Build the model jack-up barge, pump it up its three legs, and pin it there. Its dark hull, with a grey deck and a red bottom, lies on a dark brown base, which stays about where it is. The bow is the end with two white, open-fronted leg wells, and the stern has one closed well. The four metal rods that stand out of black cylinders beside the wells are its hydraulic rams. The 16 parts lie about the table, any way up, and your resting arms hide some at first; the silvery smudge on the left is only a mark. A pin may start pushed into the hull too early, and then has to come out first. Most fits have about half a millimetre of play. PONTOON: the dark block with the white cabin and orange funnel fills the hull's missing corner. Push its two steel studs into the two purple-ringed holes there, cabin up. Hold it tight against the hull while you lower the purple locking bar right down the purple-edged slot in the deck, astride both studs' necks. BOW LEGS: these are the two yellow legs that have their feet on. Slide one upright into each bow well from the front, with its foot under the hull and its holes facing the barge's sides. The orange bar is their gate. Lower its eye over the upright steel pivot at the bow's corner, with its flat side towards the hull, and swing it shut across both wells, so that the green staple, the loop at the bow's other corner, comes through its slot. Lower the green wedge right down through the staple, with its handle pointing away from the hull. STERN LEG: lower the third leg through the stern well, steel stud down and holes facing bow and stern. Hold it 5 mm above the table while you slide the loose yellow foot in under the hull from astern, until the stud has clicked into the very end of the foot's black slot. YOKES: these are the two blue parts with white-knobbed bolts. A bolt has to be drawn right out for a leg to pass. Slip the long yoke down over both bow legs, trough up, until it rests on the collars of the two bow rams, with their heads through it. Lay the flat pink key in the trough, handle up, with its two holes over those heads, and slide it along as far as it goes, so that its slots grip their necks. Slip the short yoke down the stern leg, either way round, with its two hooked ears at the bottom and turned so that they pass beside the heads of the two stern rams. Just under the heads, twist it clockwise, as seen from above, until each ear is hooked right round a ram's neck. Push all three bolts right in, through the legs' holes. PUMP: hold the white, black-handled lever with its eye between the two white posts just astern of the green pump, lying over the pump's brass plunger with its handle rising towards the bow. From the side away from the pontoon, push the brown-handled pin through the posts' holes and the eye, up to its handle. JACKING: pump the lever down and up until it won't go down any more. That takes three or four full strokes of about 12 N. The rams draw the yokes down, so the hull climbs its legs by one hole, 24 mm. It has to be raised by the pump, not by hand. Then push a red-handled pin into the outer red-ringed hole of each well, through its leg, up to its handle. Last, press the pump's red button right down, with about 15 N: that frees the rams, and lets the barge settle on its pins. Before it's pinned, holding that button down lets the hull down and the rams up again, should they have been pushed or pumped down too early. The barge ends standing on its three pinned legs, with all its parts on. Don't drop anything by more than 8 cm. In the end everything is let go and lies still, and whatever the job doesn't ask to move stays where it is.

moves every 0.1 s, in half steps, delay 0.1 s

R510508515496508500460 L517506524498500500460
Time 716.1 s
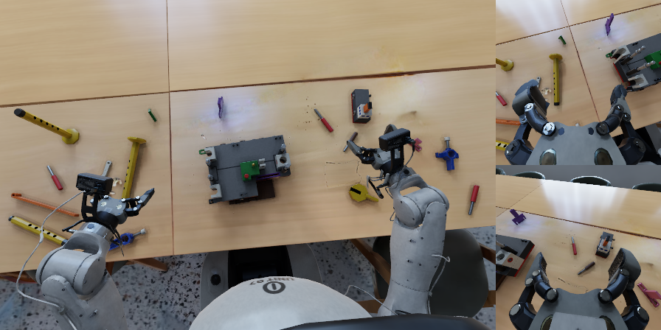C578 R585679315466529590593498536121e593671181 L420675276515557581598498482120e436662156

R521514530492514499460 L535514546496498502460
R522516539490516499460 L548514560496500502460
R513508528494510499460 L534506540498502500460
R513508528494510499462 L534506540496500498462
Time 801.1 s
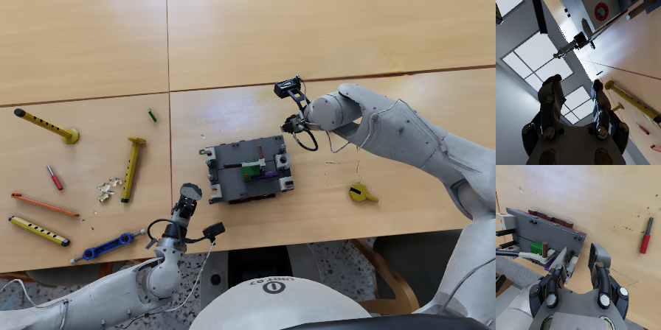C578 R530691321465592519586523546038e608607259 L454688273517535592452585477052e384621191

R542516489511494505500 L454496497494500499500
R550518481515488510500 L445500492490502497500
R569526474515488510500 L424502492488502499500
R544518481509494507500 L452496497492500499500
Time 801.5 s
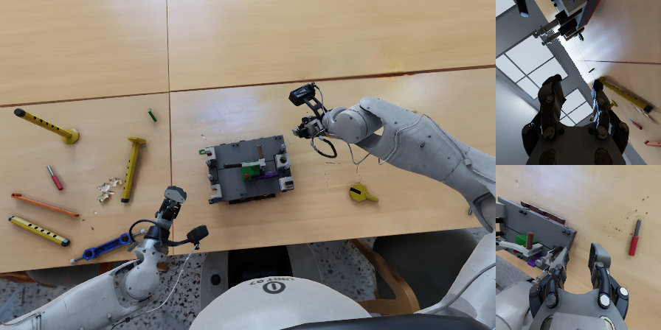C578 R540693319459587525581522555038e618608252 L443689270519542589453583470052e381609186

R543518479509494507500 L452498497492500501500
R549518477515488510500 L447502490490502497500
R568528471515490508500 L427502490488500499500
R545522479509494505500e533518455 L450500494492500499500
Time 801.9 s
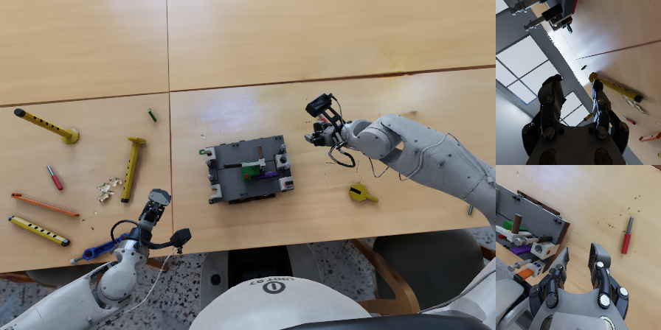C578 R549696316451582531575521563038e627609243 L432691268520549585454581464052e380599181

R543518479509494507500e531518455 L452498495494498503500
R551516477515490510500 L445502486487496505500
R569526474515490510500 L429504484485494506500
R545522479509494505500 L455500493492498503500
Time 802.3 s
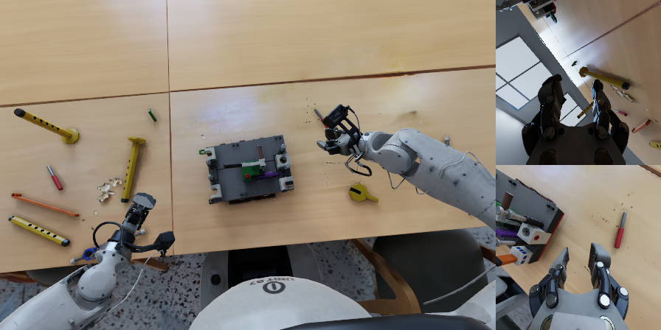C578 R559698312444575536569519570038e634612233 L421692264517557580454577455052e381592177

R547520479509494505500 L455500491489496505500
R549516473515488510500 L443504484485494506500
R570526468515490508500 L430504480483492510500e509460495
R547522477508496505500 L457502489489494507500e506472503
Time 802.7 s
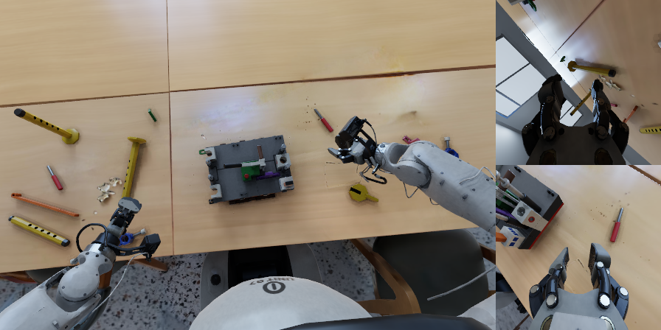C578 R568701308437567539562515577038e638613226 L409694260512566575453570446052e382586174

R543518473506496505500 L460506483487496507500
R546512465511490505500 L446510476483494506500
R563520457511492505500 L430508476483492510500
R542516470506496503500 L457504487489494507500
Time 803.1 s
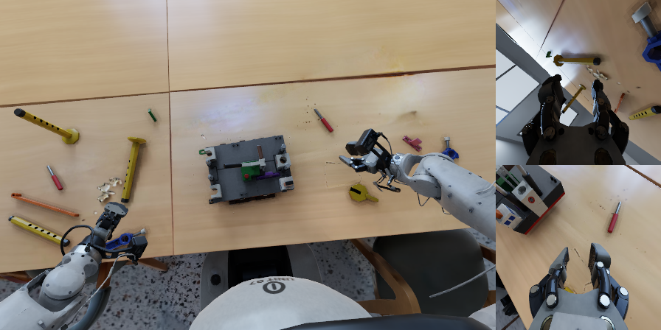C578 R577703302431560540557511581038e640613220 L398696256504574567452561437052e384581174

R540516466502496500500 L457504487487496505500
R543508455506494503500 L446508480483494504500
R559514444506494503500 L430508478481492508500
R538512462 L457506487487496505500
